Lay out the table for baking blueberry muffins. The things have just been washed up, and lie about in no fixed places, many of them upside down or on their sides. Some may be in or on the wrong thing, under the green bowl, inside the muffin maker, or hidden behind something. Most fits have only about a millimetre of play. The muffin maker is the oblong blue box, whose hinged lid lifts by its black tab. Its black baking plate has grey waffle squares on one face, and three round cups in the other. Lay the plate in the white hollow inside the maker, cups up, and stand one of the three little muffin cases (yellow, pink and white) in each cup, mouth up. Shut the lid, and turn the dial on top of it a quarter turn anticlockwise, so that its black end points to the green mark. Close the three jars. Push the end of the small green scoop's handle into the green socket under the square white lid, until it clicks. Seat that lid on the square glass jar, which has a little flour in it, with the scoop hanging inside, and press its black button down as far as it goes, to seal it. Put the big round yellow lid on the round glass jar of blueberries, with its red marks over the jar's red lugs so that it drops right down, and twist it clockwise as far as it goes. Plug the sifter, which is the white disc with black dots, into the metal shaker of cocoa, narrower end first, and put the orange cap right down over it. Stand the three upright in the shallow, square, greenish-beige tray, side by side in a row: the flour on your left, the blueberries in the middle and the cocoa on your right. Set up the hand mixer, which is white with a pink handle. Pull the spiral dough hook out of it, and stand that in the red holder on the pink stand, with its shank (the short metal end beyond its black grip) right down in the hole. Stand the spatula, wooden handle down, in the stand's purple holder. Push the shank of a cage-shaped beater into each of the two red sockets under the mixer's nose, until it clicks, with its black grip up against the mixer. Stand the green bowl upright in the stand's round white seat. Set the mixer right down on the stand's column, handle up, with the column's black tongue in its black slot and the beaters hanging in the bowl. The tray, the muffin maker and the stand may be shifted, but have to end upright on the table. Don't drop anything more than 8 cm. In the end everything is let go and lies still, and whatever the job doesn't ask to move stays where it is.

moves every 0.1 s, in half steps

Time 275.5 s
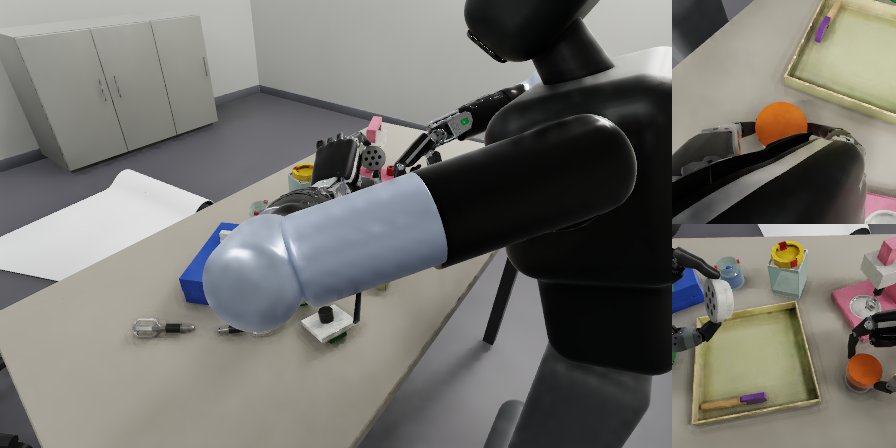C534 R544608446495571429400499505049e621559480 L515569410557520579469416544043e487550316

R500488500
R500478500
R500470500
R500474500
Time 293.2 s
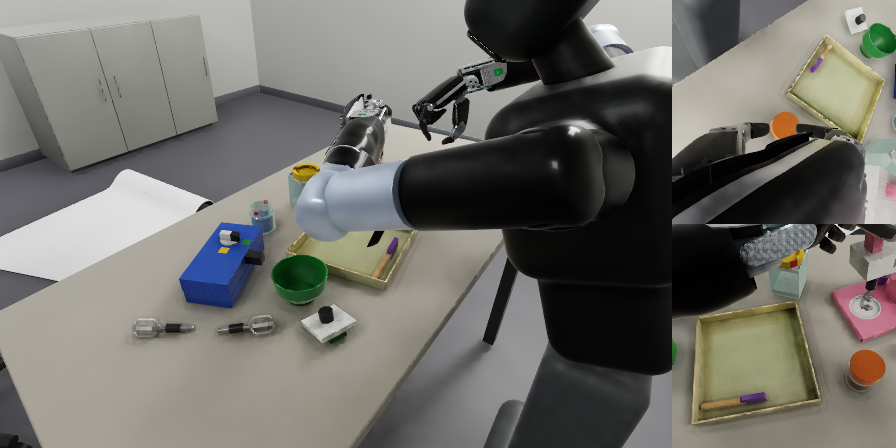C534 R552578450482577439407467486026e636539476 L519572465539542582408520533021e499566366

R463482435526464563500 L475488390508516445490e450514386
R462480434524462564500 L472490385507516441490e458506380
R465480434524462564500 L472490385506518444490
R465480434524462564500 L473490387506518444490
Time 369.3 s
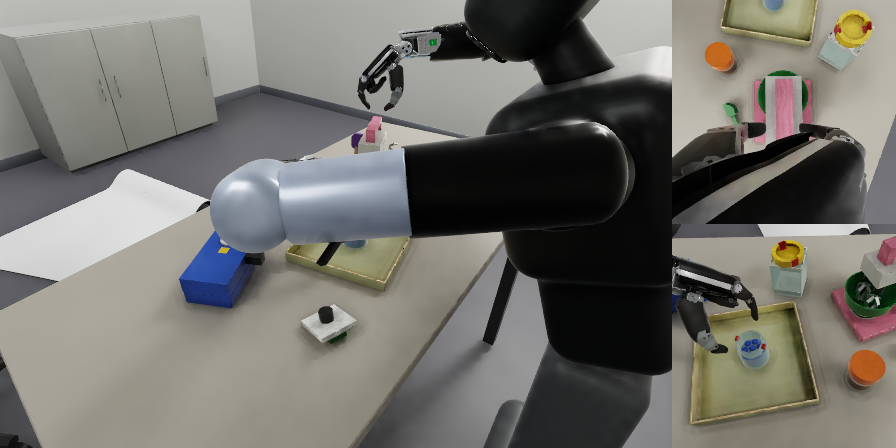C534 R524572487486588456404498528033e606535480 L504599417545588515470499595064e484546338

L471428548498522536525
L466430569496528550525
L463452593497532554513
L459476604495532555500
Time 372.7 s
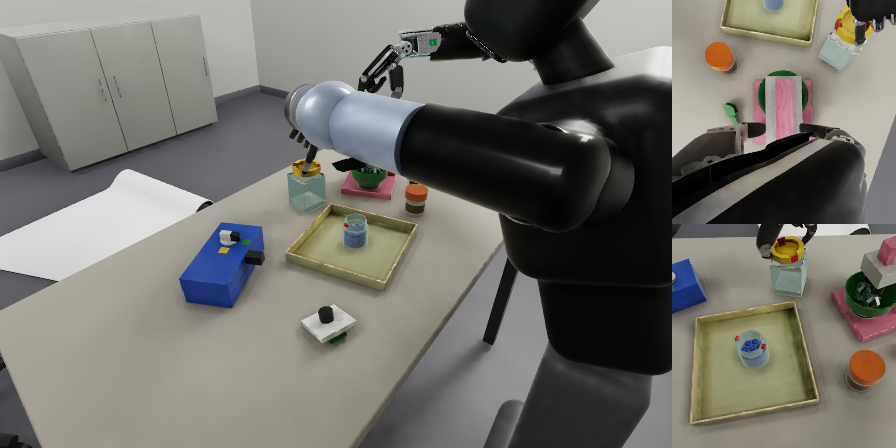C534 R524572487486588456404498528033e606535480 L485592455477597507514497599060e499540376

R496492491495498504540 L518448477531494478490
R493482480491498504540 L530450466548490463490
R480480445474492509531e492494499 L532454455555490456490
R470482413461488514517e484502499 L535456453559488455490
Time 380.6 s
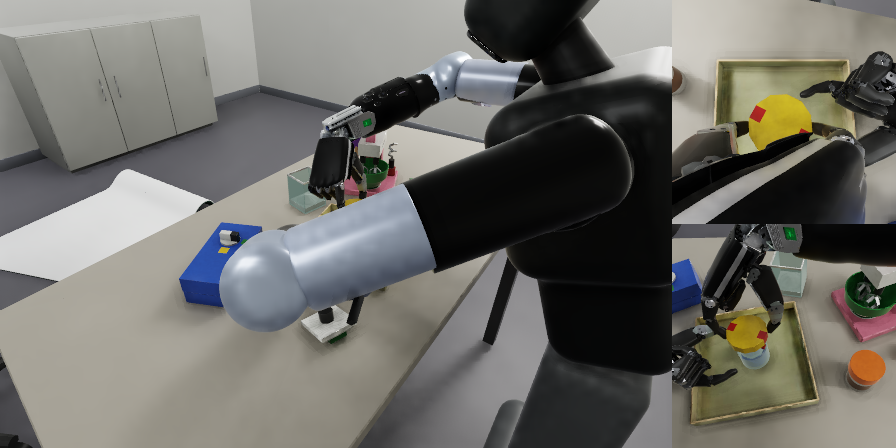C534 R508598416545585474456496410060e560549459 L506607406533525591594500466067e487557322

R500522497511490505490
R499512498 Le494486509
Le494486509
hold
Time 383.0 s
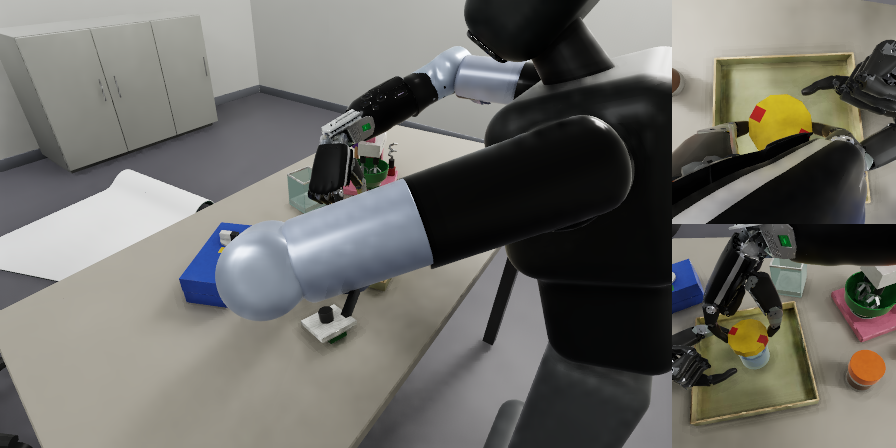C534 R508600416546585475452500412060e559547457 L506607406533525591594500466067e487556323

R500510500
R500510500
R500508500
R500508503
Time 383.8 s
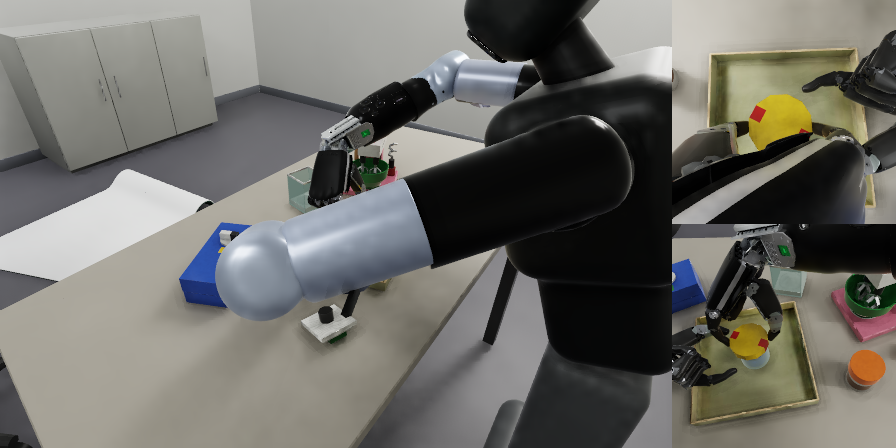C534 R508604416546585475452500412060e558549457 L506607406533525591594500466067e487556323

R501510502
R500506500
R500506500
R500500500
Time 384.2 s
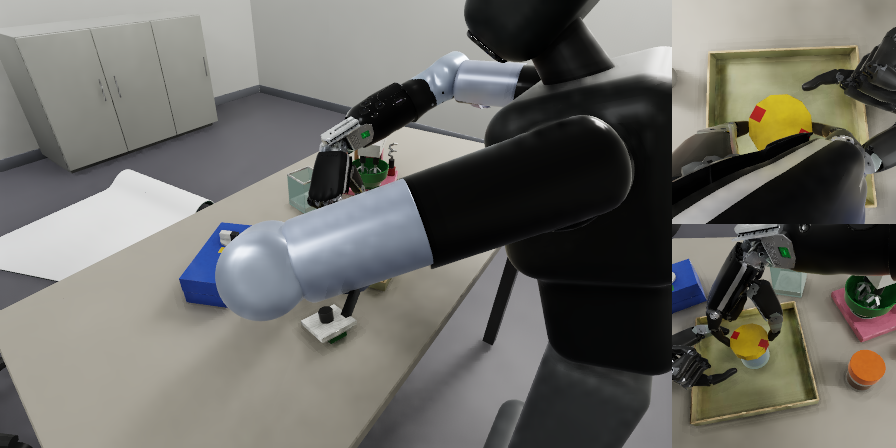C534 R507604416546585475452499412060e558549457 L506607406533525591594500466067e487556323

hold
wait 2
L502502506
L503504510
L507506520
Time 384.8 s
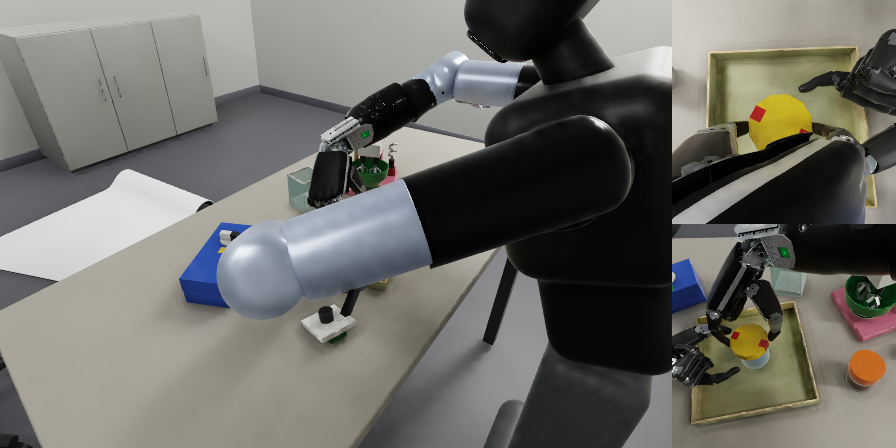C534 R507604416546585475452500412060e558549457 L506608408532525591594500467067e487556325

L510508527e496500532
L512508531e495498538
L509508530
L508506521
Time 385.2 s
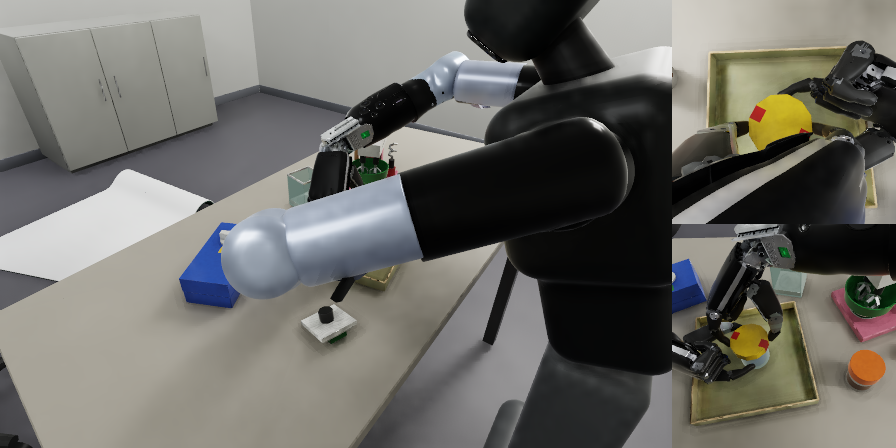C534 R508604416546585475452500412060e558549457 L508609414532525591594500466067e486557331

L506504515
L503502508498500501460
L502500503500500500460e499492508
L502500499500500500460
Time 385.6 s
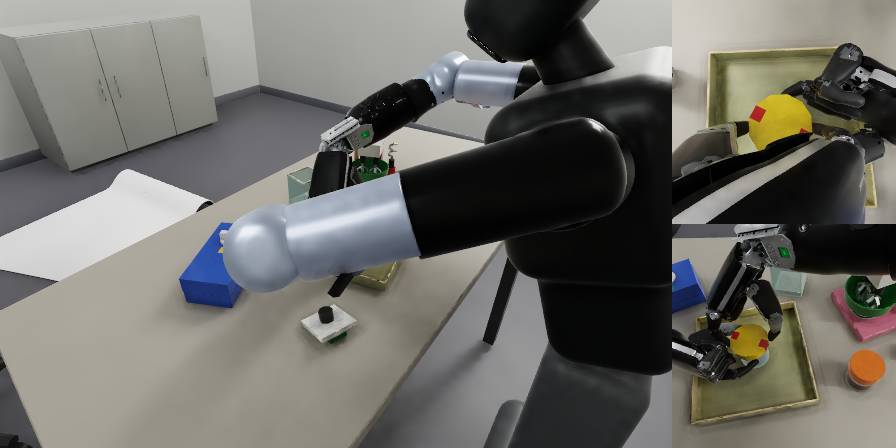C534 R508604416546585475452500412060e558549457 L509610415532525591594500467051e486557333

L502500499500500500460
L500500500500500500460
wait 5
R500504500
R500506500
R500506500
R500506500500516500490
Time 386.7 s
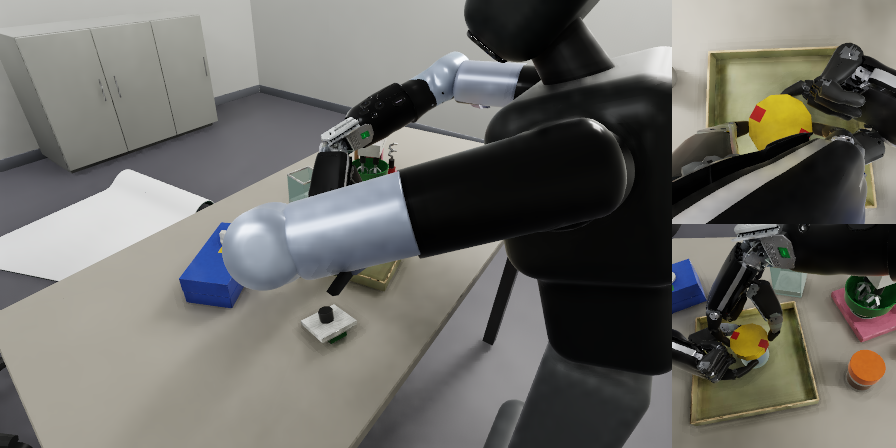C534 R507604416546585475453499412060e558549456 L509610415532525591594500467051e486557333

R500504503500532500490
R502502503500536500490
R502500503500536500490
R502500503499536498490
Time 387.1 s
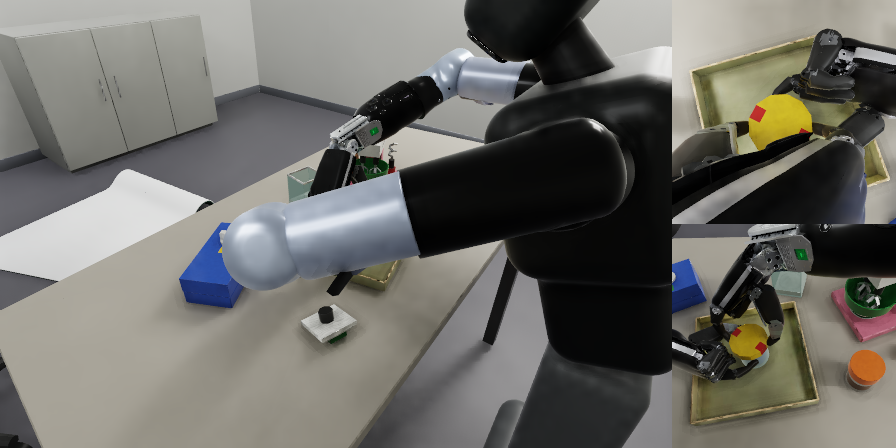C534 R507604416537585463430500429060e562548461 L509610415532525591594500467051e486557333

R502500503499536498490
R502500503500534500490
R502500503500534500490
R502500503500536500490
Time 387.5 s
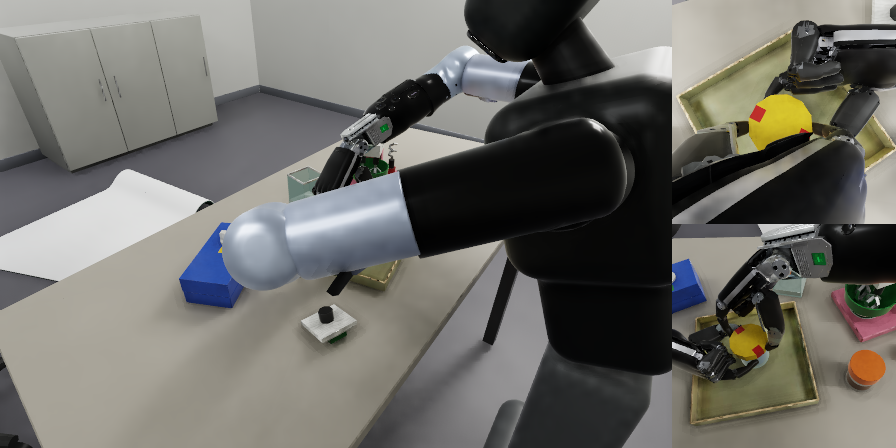C534 R507604417526585455414500450060e566548465 L509610415532525591594500467051e486557333

R502500503500536500490
R502502503500536500490
R502502503500536500490
R502502503499536498490e522516516
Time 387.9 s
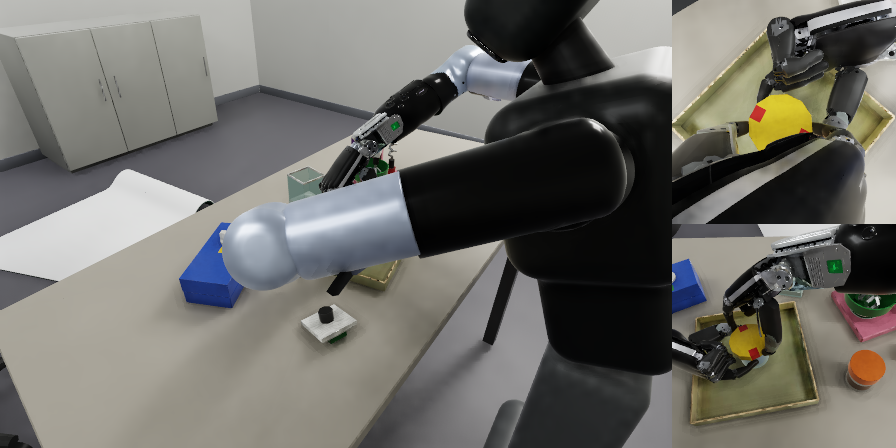C534 R508604417513585450403500475060e570548468 L509610415532525591594500467051e486557333

R504502502499536498490e522518516
R504502502498534501490
R504502502500534500490
R504502502499536498490
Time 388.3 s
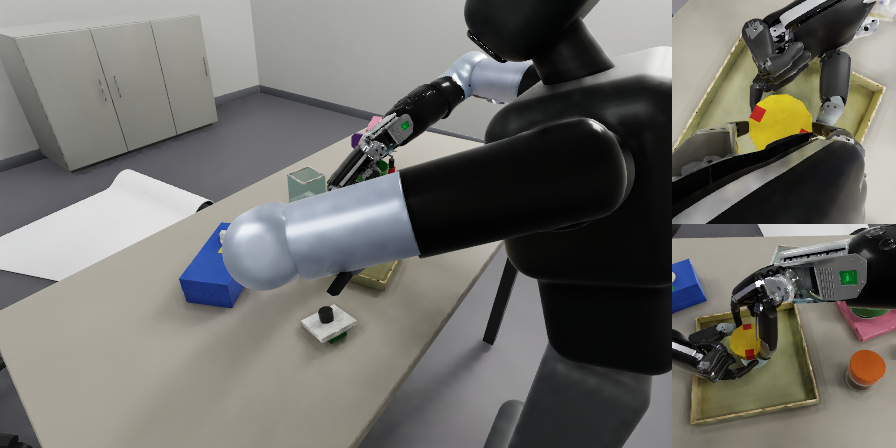C534 R508604417499585448400499501060e573552471 L509610415532525591594500467051e486557333

R506502501499536498490
R504502502500534500490
R504502502500534500490
R504502502499536498490
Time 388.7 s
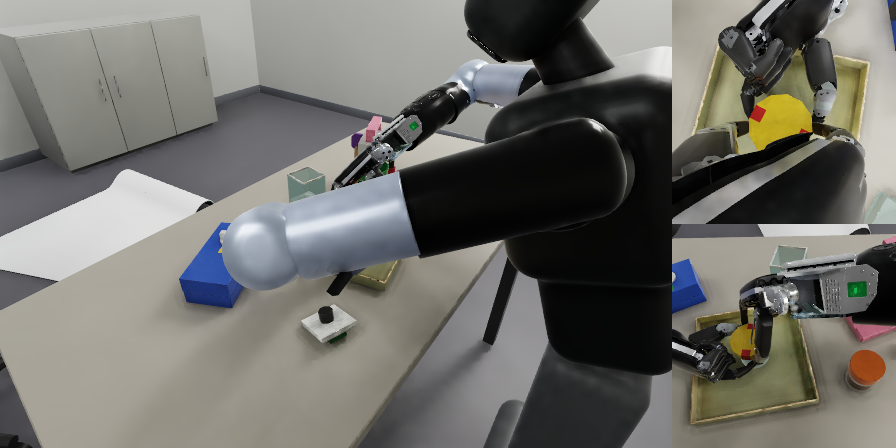C534 R508604418485585450404499528060e576555472 L509610415532525591594500467051e486557333

R504502499499536498490
R504502499499536498490
R500500500500500500490
R500500500500500500490
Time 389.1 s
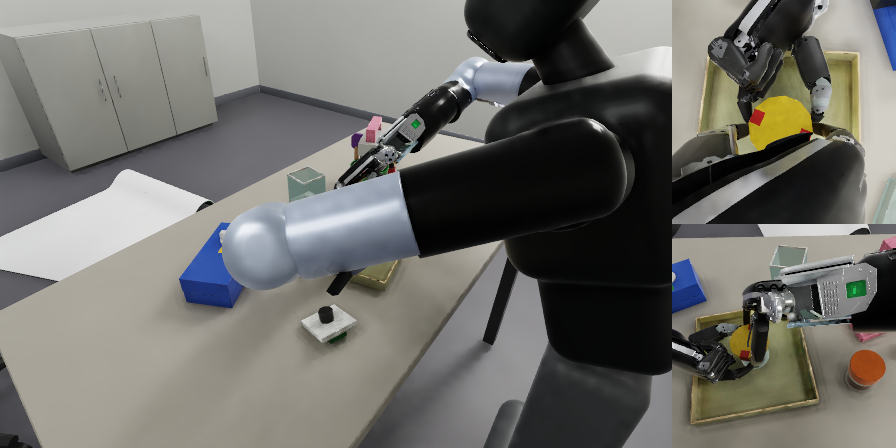C534 R509604417478585452408499540061e575554472 L509610415533525591594500466051e486557333

R500500500499512498490
hold
hold
Re506514501
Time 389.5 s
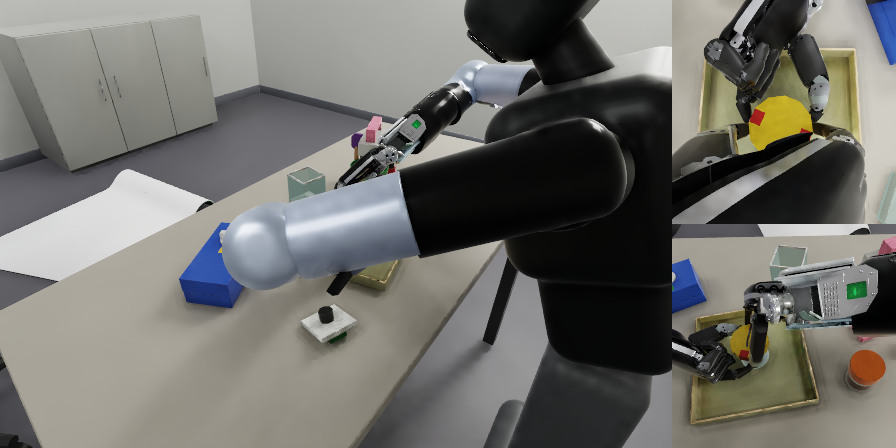C534 R509604417477585452410500543061e576555472 L509610415533525591594500466051e486557333

R500500500498500501523 L500500500500500500524
R500500500498500501523e497492500 L500500500500500500524
R500500500500500500518e494488499 L500500500500500500516
R498498501502500499505 L500500500500500500506
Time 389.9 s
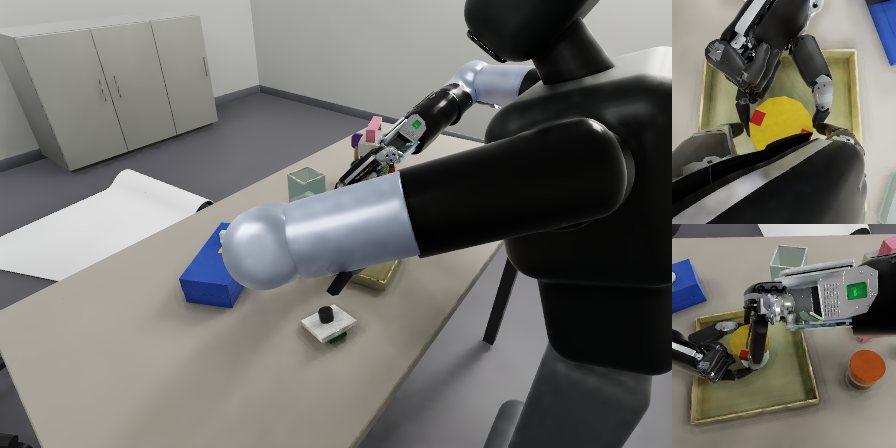C534 R509604417477585452410500543072e576555472 L509610415533525591594500466066e486557333

hold
hold
hold
R501494504 L497498492
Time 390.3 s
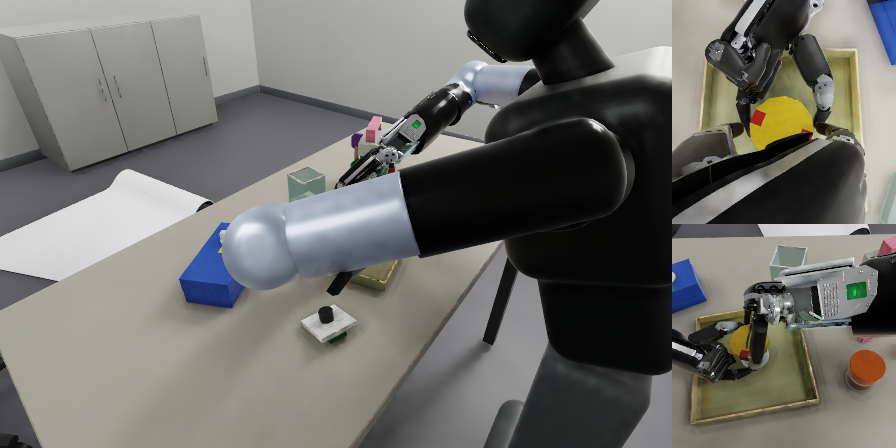C534 R509604417477585452410500543072e576555472 L509610415532525591594500466066e486556332

R504486509 L496496484
R509470516 L490490465
R511458522e515442511 L486484453
R512442523e520428510 L485462459499500498518e494452465
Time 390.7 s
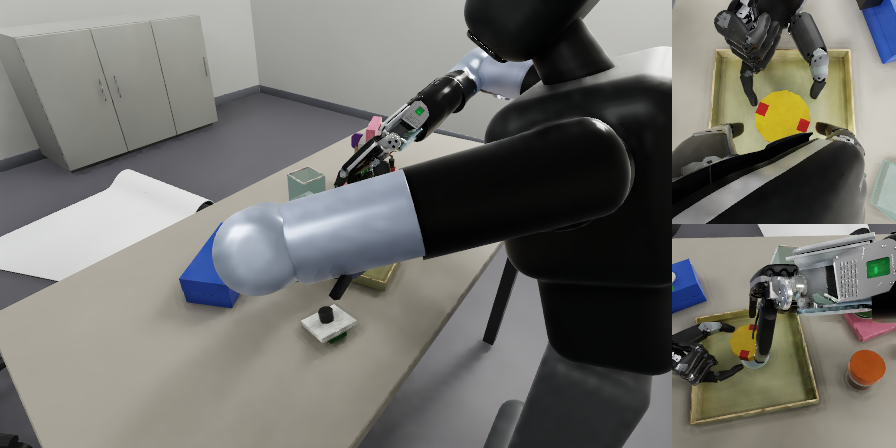C534 R510597421478584451410501543072e579548474 L506606408532525591594500467070e486552327

R513430525501498502500 L489440468499500498518e494440467
R532438534495492504485 L489430495492490489509
R548448547491486504485 L489436515482478476500
R571474567488480504493e596454524 L483460534475468461500
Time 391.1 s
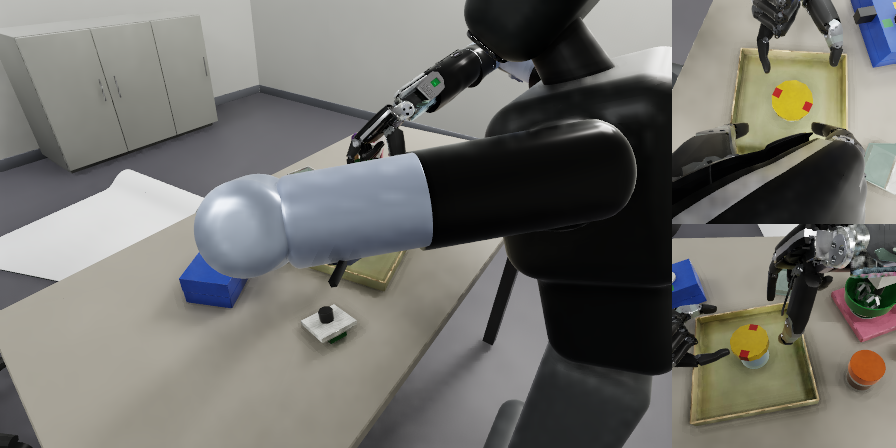C534 R518586429480581445406501535063e591538478 L503594408525531592596483480081e485544323

R584492580485476503500e610468519 L475486545468458452500
R590500588487476502500 L473498549464454450500
R589500586485474503500 L472500550463452448500
R582516576485478503500 L472500550463452445500
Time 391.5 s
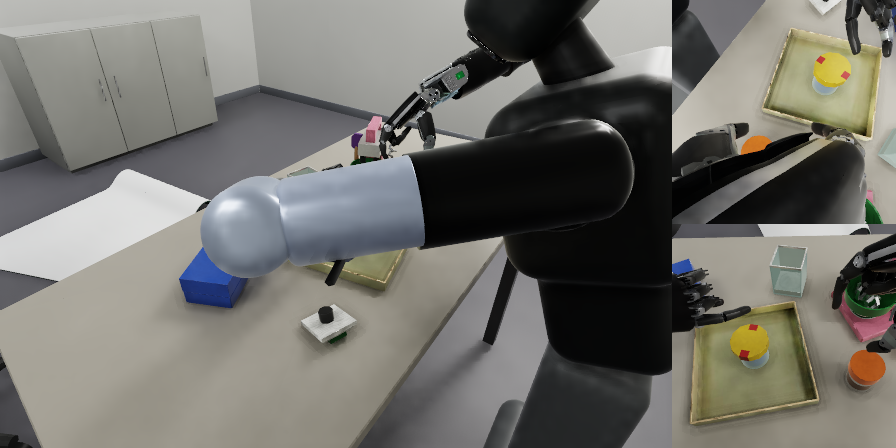C534 R536585445490574433401500515063e612534480 L497593419508550586582447523081e485547328

R570530570487482502500 L475500550464452447500
R545566542493490500500 L475500550464452447500
R521594522497498500500 L475498550464454447500
R510594497 L473496549464454447500
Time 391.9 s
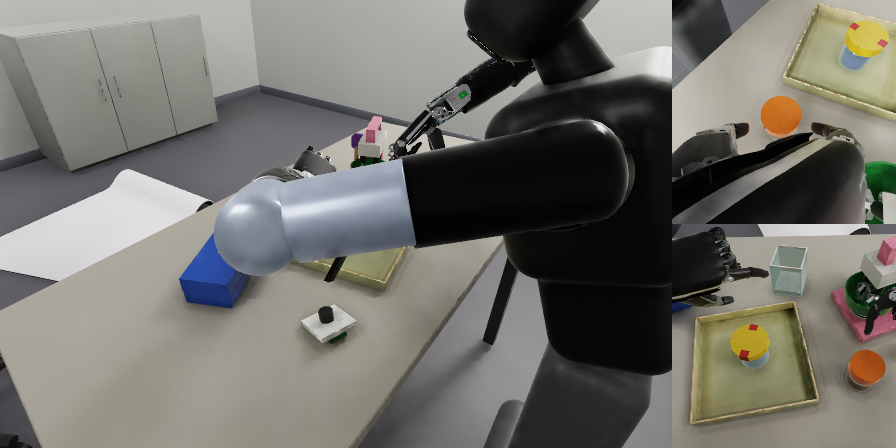C534 R544599453494570429400499508063e616537481 L491594429504570571540434564081e485552335

R502582489e471544508 L475496550464452447500e509532543
R500552483e484536504 L473498551464452447500e511532549
R499526486 L475500550465452444500
R499508491 L473496551464452447500
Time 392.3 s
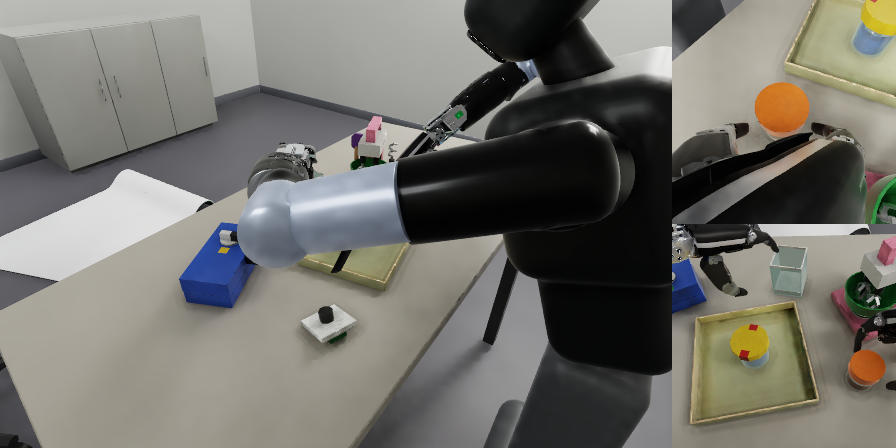C534 R544609450494570429400500508063e612543482 L486594439513585551486450586081e487557346

R500504497 L474496553464452447500
L474498553464454447500
L473498551465454448500
L481504546472462458500
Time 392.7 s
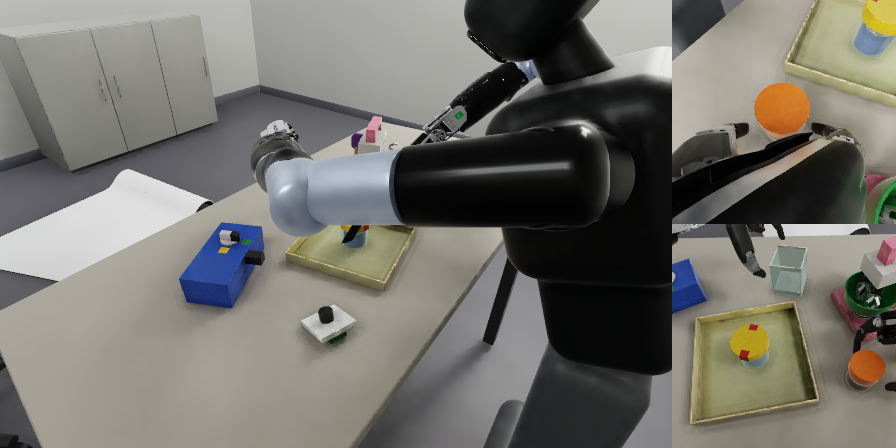C534 R544609450494570429400500508063e612543482 L480594449533588536444487582081e492557362

L492512540478470469500
L499516526488484484500
L505512514496496495500
L504508505
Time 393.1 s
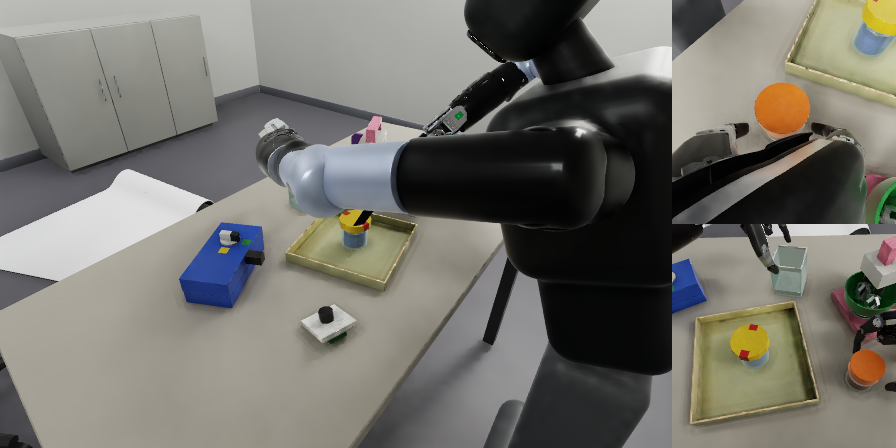C534 R544609450494570429400500508063e612543482 L480597454539586532435500576081e497557370

L502500503
hold
hold
L501502502
L502506503
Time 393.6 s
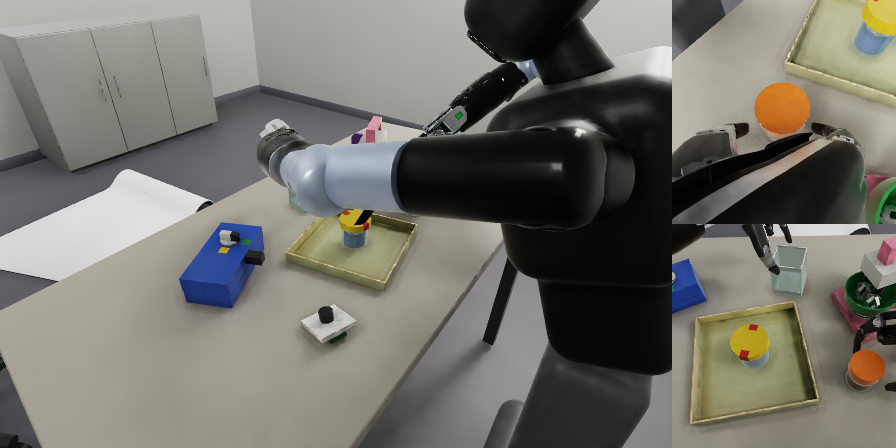C534 R544609450494570429400500508062e612543482 L480597454539586532435501576081e498557371

L507516507
L510522507
L509518506
L505514504
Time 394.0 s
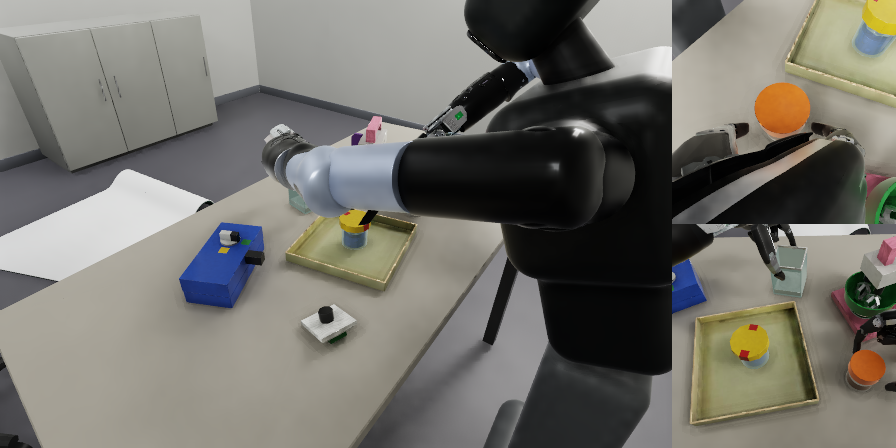C534 R544609450494570429400500508062e612543482 L482601455539586532436501576081e499558373

L501508502500500500460
L500504500501500502460
L499500498501500502460
L499500498500500500460
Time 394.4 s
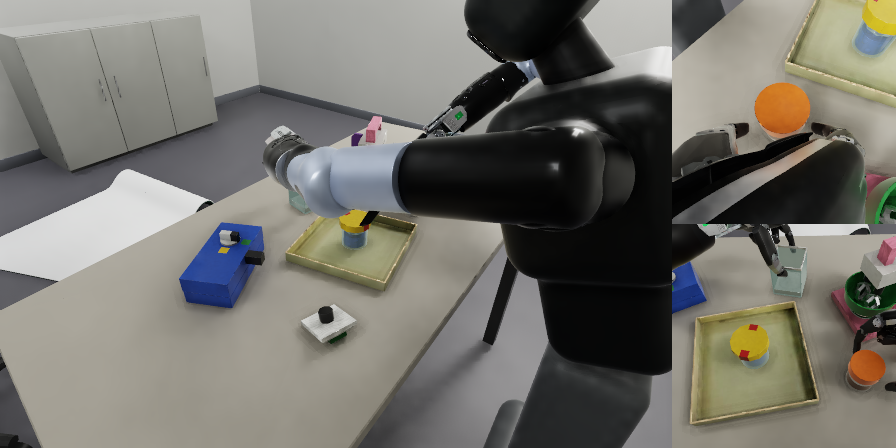C534 R544609450494570429400500508062e612543482 L482601456539586533436500577061e500559373

L500502500500500500460
L500502500500500500460
hold
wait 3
L500492500
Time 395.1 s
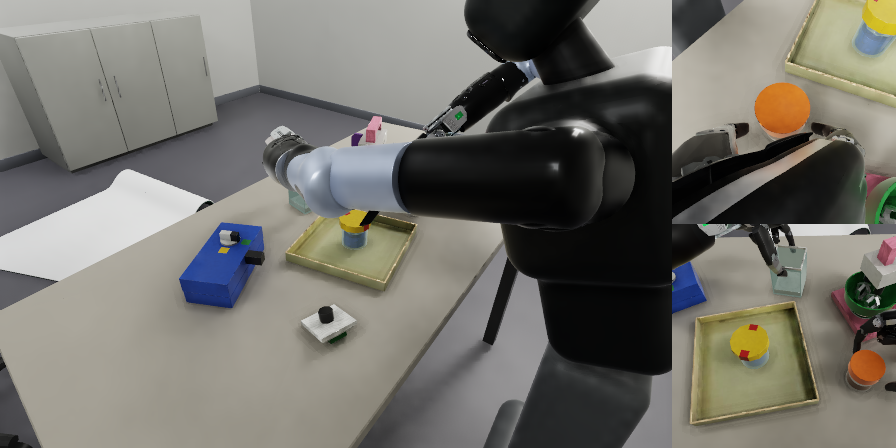C534 R544609450494570429400500508062e612543482 L482601456539586533436500576061e499559372

L500484500
L499462488500498500490
L502446479500494500490
L505438445500488500490
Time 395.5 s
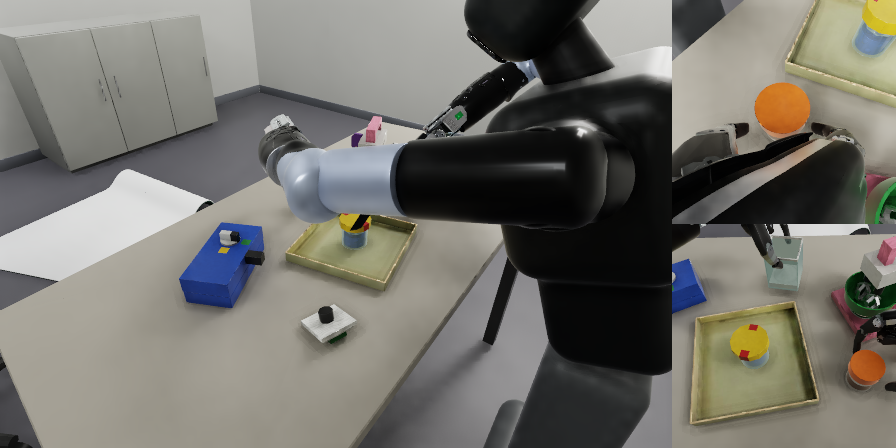C534 R544609450494570429400500508062e612543482 L482595453537587533433500575061e496557368

L508434418502484499490
L506434399502482499490
L511434396502480499490
L522448393501480502490
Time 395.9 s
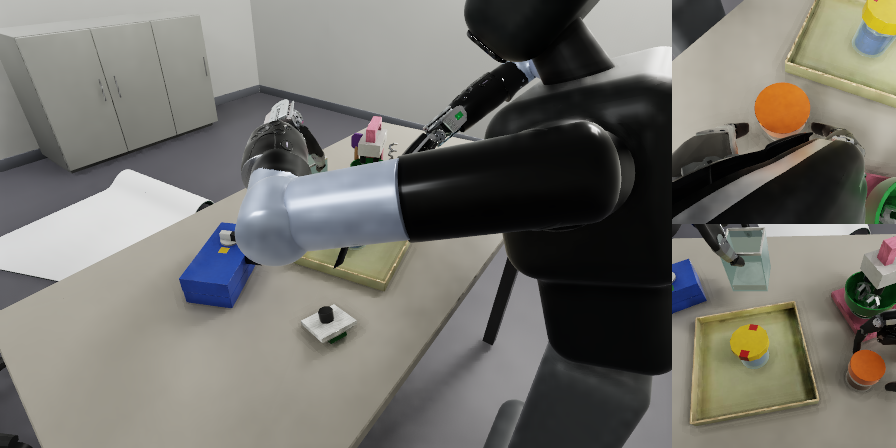C534 R544609450494570429400500508062e612543482 L485580431532586539422500563061e486554341

L533462392501480502490
L549482391500480500490
L559494391500478500490e503396394
L552510404498482501490e509410417
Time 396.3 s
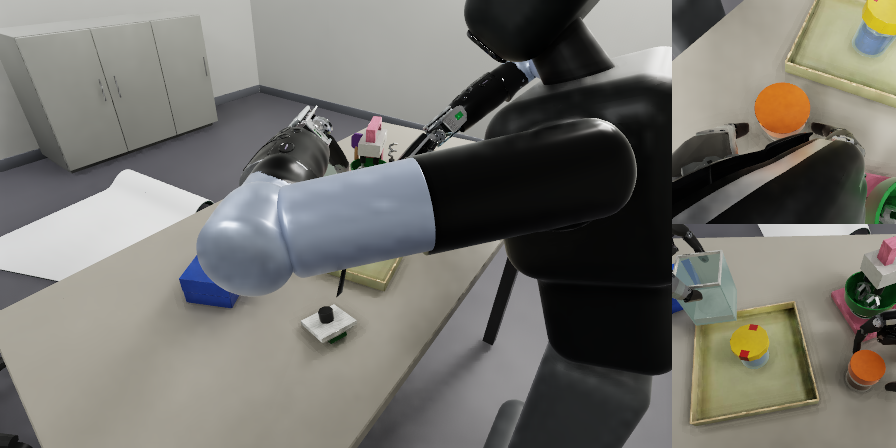C534 R544609450494570429400500508062e612543482 L494577410526586545413500550061e486545320

L545516416498484501490e517444431
L527534451498492501490
L510548483
L504556495
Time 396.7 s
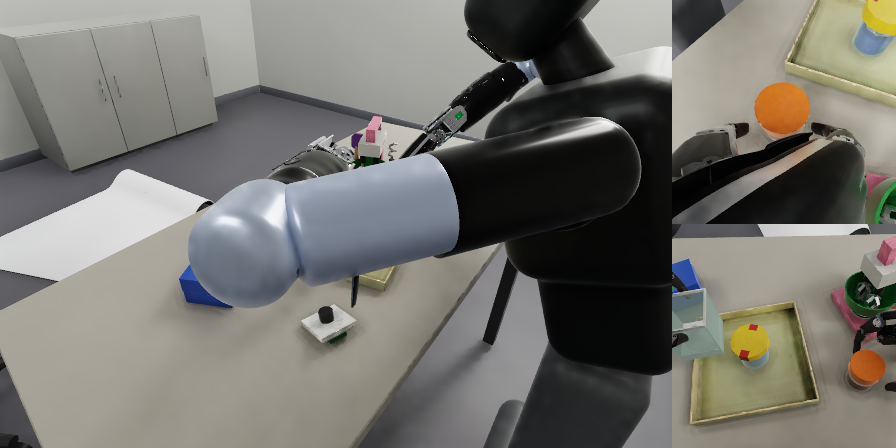C534 R544609450494570429400500508062e612543482 L499585402522586546411499545061e487541313

L502558499e496508515
L500556500e496504518
L498548501
L500534500
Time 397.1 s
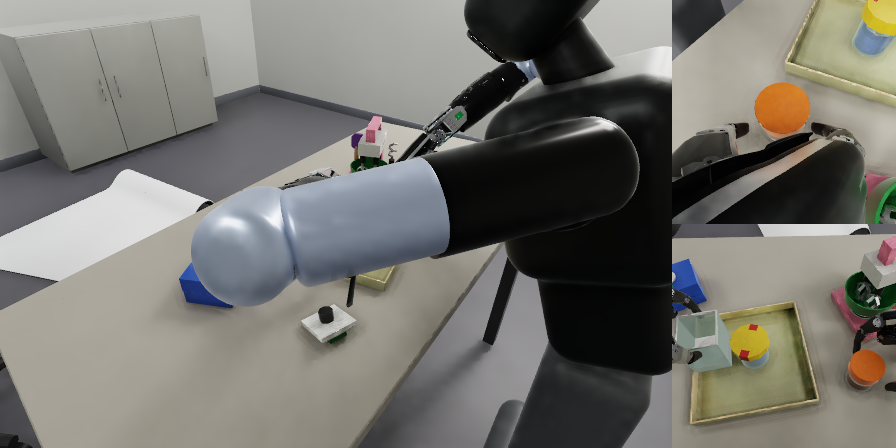C534 R544609450494570429400500508062e612543482 L499596401522586546411499545061e487543316

L500524500
L498512501
L500504500e497492507
Le498490504
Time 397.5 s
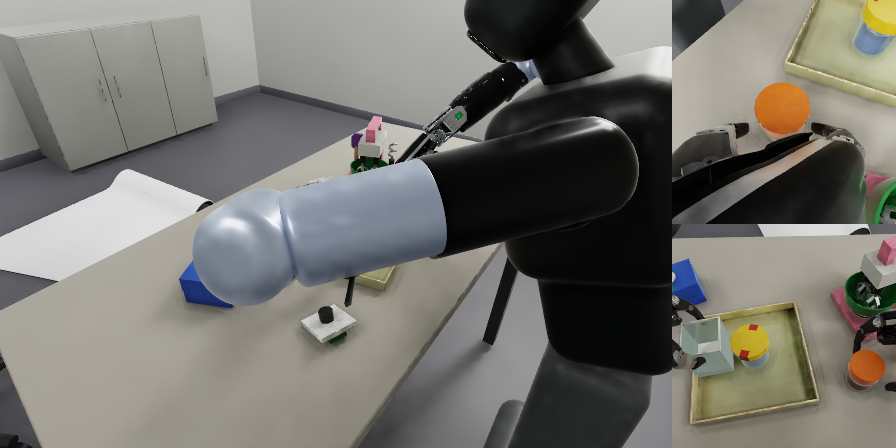C534 R544609450494570429400500508062e612543482 L499599401523586545411500545061e486544317

L500494503
L500496503
L498496501
hold
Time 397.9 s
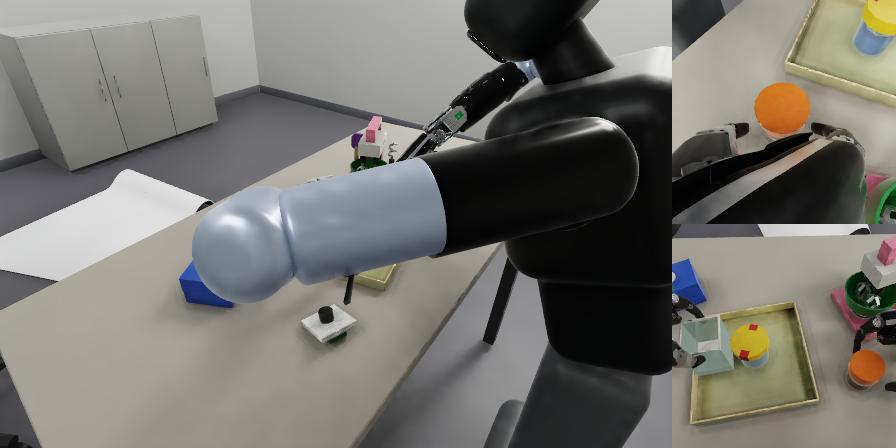C534 R544609450494570429400500508062e612543482 L499599401522586546411499545061e486544317

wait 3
L501502502
L501504502500502497490
L500506500
L497508500
L498508501e495488511
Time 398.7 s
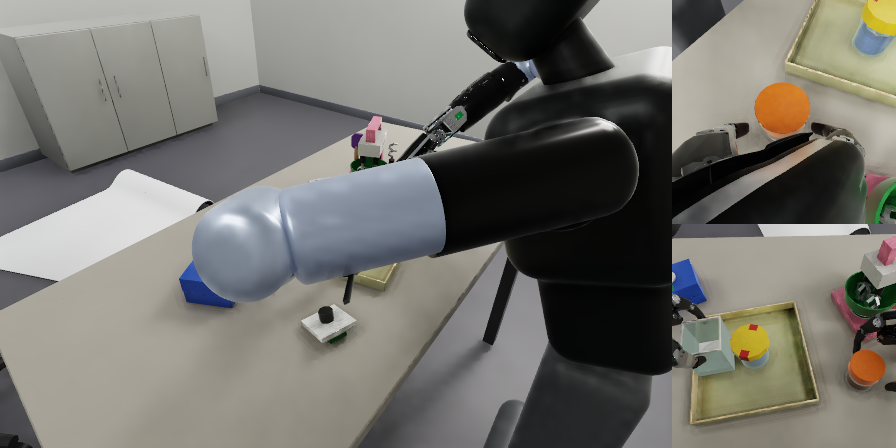C534 R544609450494570429400500508062e612543482 L499600401524586546411501546061e486543317

L500508500499502498490e497486512
L498506501
L497508500
L498506501
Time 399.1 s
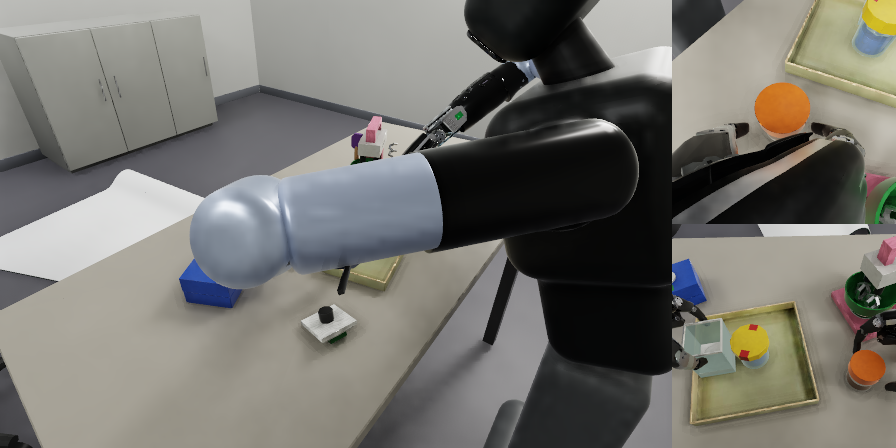C534 R544609450494570429400500508062e612543482 L499601402525586545412501547061e486542319

L500500500
hold
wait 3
L500500500500500500523
L500500500500500500523
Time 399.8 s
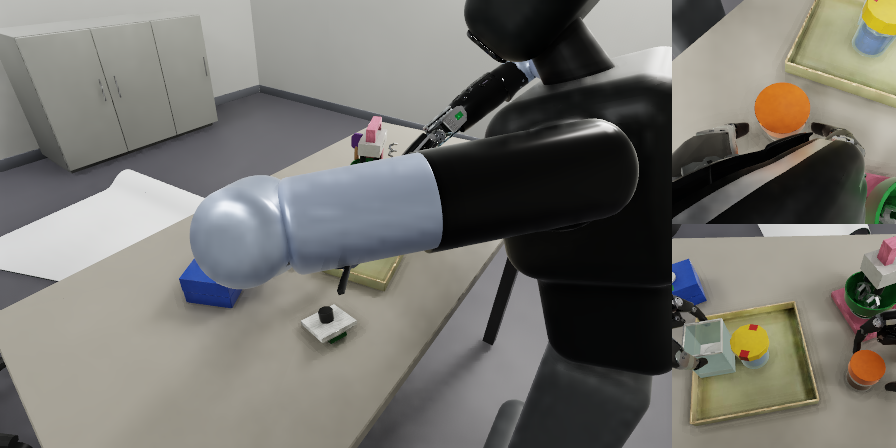C534 R544609450494570429400500508062e612543482 L499601402525586545412501547067e486542319

L500500500500500500515
L500500500500500500505
hold
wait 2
R499502496
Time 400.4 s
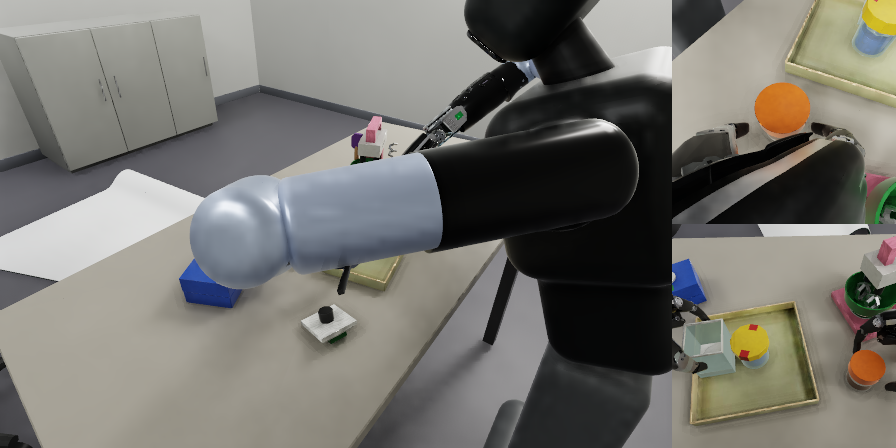C534 R544609450494570429400500508062e612543482 L499601402525586545412501547075e486542319

R500506493
R501512487
R500518483
R501514484
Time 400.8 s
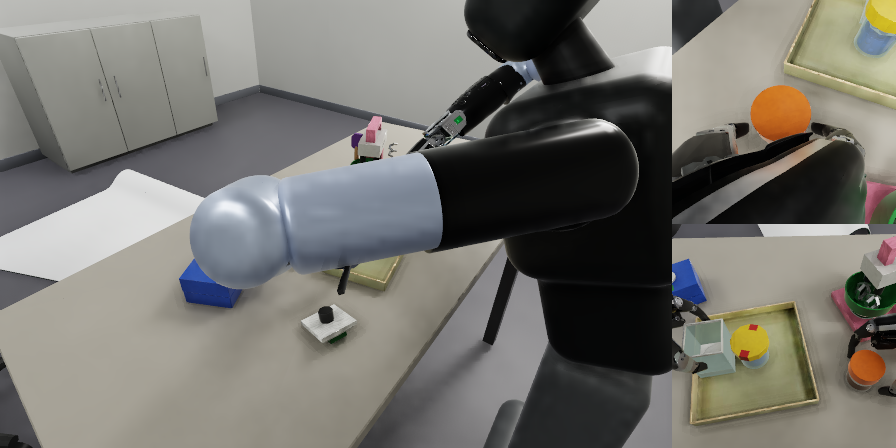C534 R544612448494570429400500508062e610544482 L499601402525586545412501547075e486542319

R502510489 Le499488508
R501506494500498500460 Le499488508
R500502497500498500460
R500500500500500500462
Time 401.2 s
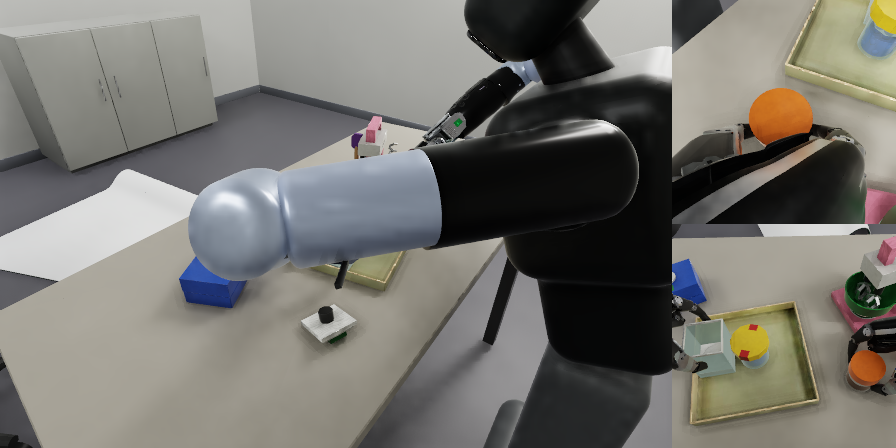C534 R544613447495570429400500507043e610545482 L499600402525586545412501547075e486541319

R500500500500500500462
R500500500500500500462
hold
hold
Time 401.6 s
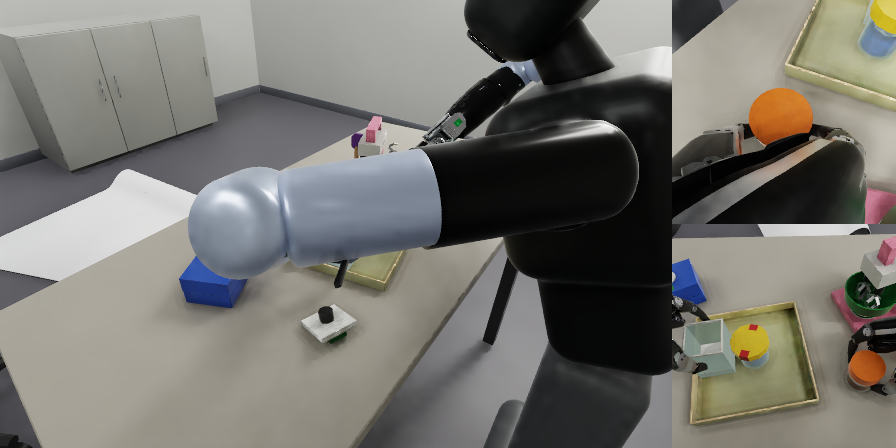C534 R544613447495570429400500507043e610545482 L499601402525586545412501547075e486540319

hold
hold
R500492500 L498494497
R500484500 L494486492
R495456496 L493468483
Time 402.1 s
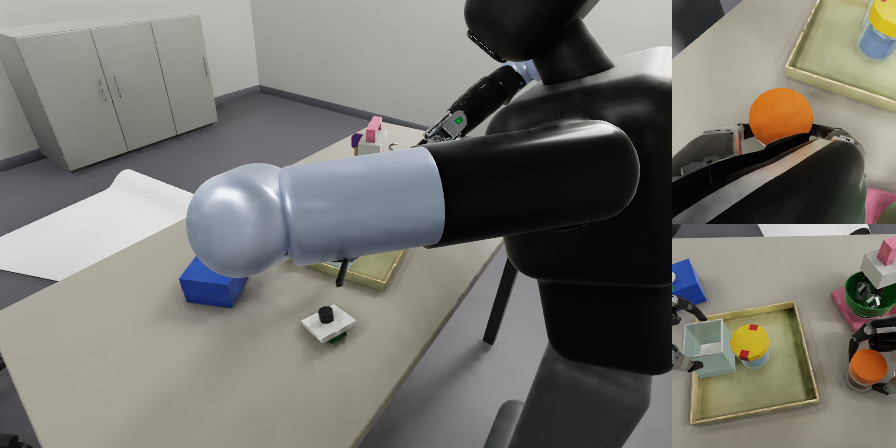C534 R544610447495570429400500507043e611544482 L498599400525586545412501547075e486538317

R491434494500498500490 L490456475
R479410488500494500490 L487460451493512500511
R470394482500494500490 L486470426486522501511
R451406469500492503490 L484486398477532502507
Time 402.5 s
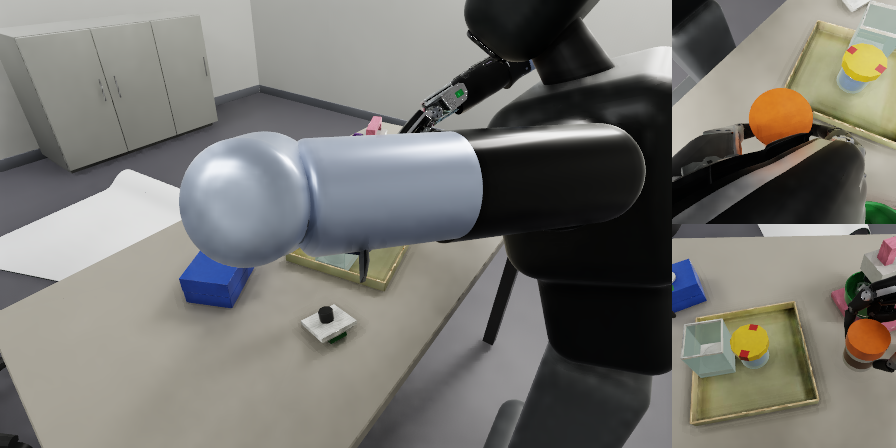C534 R539592444498570429400501504043e611539481 L495592388530589535418505557083e490529308

R434428459500490503490 L485498380471540501500
R422478450500490500490 L485528390470542502500
R414514446501490502490e403536491 L487554403470542502500
R431560456500490500490e412556487 L494572430473534500500
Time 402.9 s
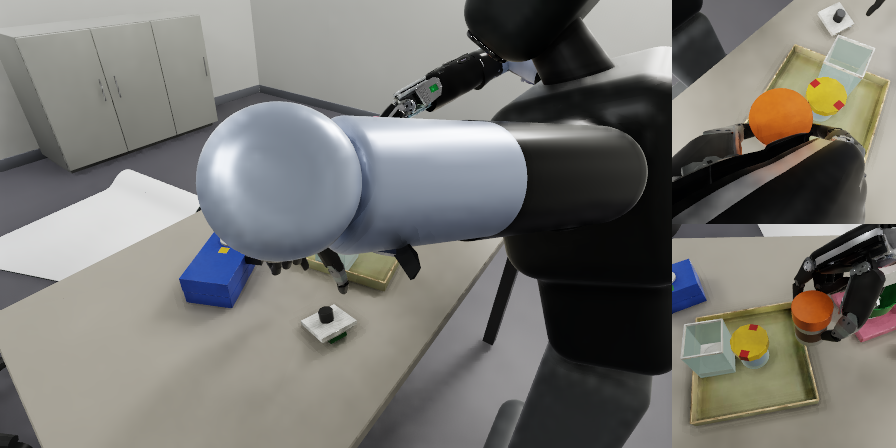C534 R523590434503570429400500497043e595542480 L492599366535594505439518577084e495523302

R449588467497492500490 L501580453478526501500
R468592479 L508558477489514498500
R479584485500496500490 L507534490
R491556494 L505516496
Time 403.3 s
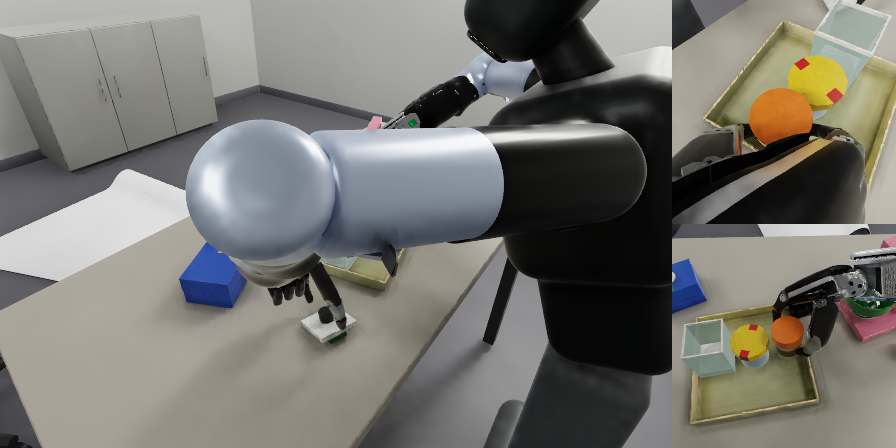C534 R517607430505570429400501493043e585552477 L493609362535593496446524581084e492527305

R499530498 L502506499
R500510500
hold
hold
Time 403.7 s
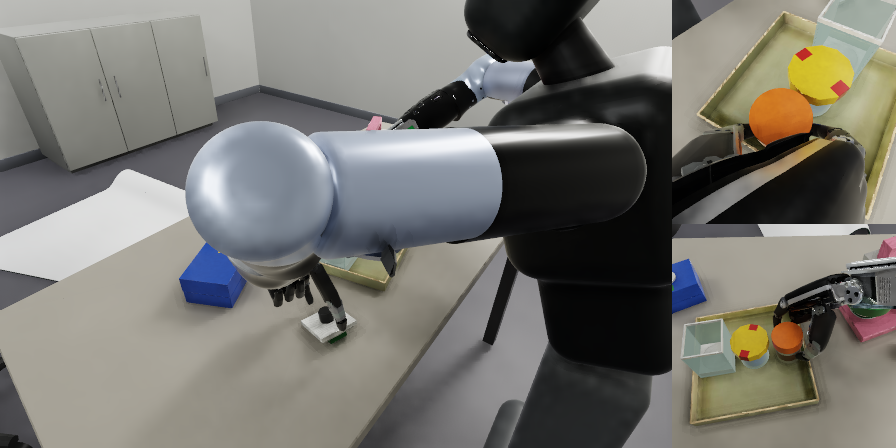C534 R517610430505570429400501493043e584554476 L493609362535593496446524580084e492527305

hold
R499502498
R499504498
R500508500
R500510500
R500510500
